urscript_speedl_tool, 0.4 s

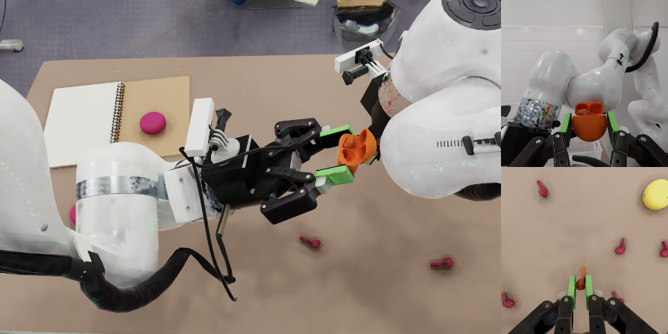R 144 625 508, -15 95 26, 87 0 50, 16. L 73 444 360, 88 -45 -15, -17 -1 -99, 49. Camera 694, -6 78 62, 100 8 0

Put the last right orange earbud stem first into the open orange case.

speedl(in_tool([-0.005, -0.015, -0.236, 0.05, -0.83, -0.51]), a=5) # right
rq_move(255) # right
speedl(in_tool([0.000, 0.000, 0.000, 0.00, 0.00, 0.00]), a=5) # left
rq_move(227) # left
